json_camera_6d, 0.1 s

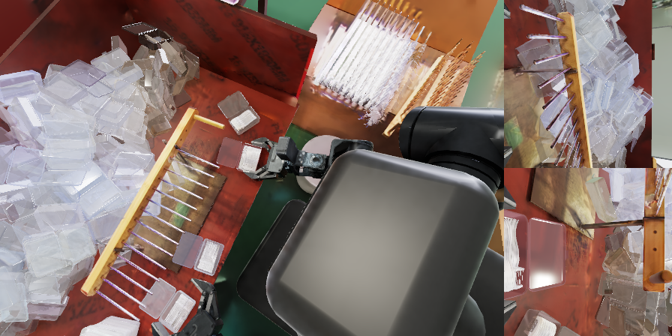R -10 -30 811, -90 -13 43, 25 -93 26, 86. L -173 274 579, -72 -54 43, 67 -72 20, 107. Camera 798, 0 -27 -96
{"right": {"position": [-0.010, -0.030, 0.811], "rotation": [-0.364, -0.340, -0.867, 0.254, -0.932, 0.259], "gripper": 0.086}, "left": {"position": [-0.173, 0.274, 0.579], "rotation": [-0.205, -0.431, -0.879, 0.666, -0.720, 0.197], "gripper": 0.107}}

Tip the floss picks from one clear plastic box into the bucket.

{"right": {"position": [-0.006, -0.034, 0.796], "rotation": [-0.365, -0.339, -0.867, 0.257, -0.932, 0.257], "gripper": 0.072}, "left": {"position": [-0.173, 0.274, 0.579], "rotation": [-0.205, -0.431, -0.879, 0.666, -0.720, 0.197], "gripper": 0.107}}
